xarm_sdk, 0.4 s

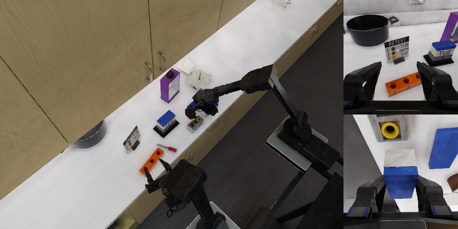R 410 -215 55, -4 -41 -91, 100 -6 -1, 45. L 347 258 199, 95 -24 -21, -25 -97 1, 65. Camera 29 487 1264, 35 -37 -86, -71 -70 1
right.set_servo_cartesian([410.4, -214.8, 55.2, -179.2, 24.3, 86.7])
right.set_gripper_position(588)
left.set_servo_cartesian([347.4, 258.3, 199.4, 177.2, -77.8, -11.4])
left.set_gripper_position(850)

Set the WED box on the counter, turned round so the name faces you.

right.set_servo_cartesian([408.3, -214.0, 31.9, -179.2, 24.7, 91.4])
right.set_gripper_position(452)
left.set_servo_cartesian([347.5, 258.4, 199.6, 177.3, -77.8, -11.6])
